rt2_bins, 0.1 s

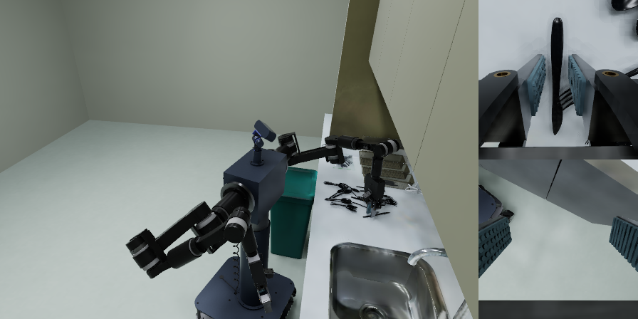R 344 -493 63, 27 2 -96, 63 -76 16, 84. L 561 259 24, 8 5 -100, -72 69 -2, 22. Base. Head 47 35. Camera 632 -1166 1005, -44 76 -47, 86 50 0

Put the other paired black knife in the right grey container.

0 128 128 128 128 128 128 0 128 128 126 128 128 128 185 128 128 128 128 128
